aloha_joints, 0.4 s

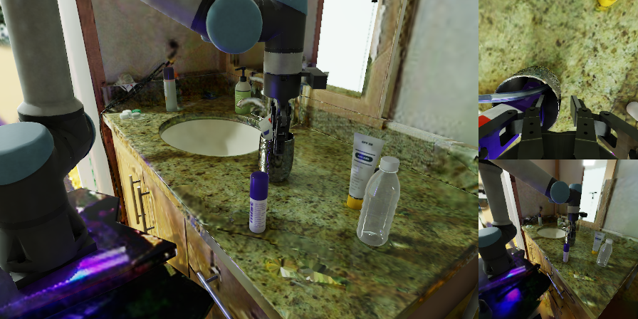R joints -224 -87 116 -119 -90 3, 432 -226 106, 1 0 -100, -73 -68 0, 32. Camera -83 -593 374, 65 61 -44, 69 -73 1
[-3.903, -1.513, 2.018, -2.082, -1.569, 0.056, 0.37]

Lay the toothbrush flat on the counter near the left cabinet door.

[-3.902, -1.523, 2.003, -2.052, -1.571, 0.053, 0.37]
